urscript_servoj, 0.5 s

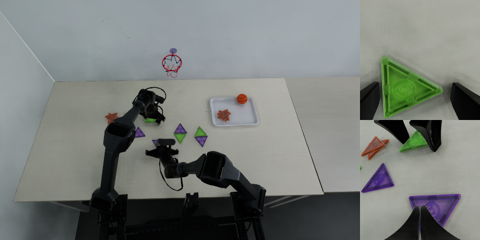R joints 65 128 -62 66 -41 -5, 291 105 27, 76 36 -54, 16 -91 -39, 0. L joints -21 135 -108 -1 65 11, 447 141 12, 0 0 -100, -49 -87 0, 77. Camera -126 21 1024, 49 -3 -87, -2 -100 2
servoj([1.1339, 2.2308, -1.0765, 1.1458, -0.7166, -0.0795]) # right
rq_move(255) # right
servoj([-0.3590, 2.3482, -1.8774, -0.0201, 1.1391, 0.1877]) # left
rq_move(59) # left

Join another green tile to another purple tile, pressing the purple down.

servoj([1.1283, 2.2369, -1.0765, 1.1448, -0.7191, -0.0756]) # right
servoj([-0.3582, 2.3484, -1.8773, -0.0200, 1.1358, 0.1925]) # left
rq_move(129) # left
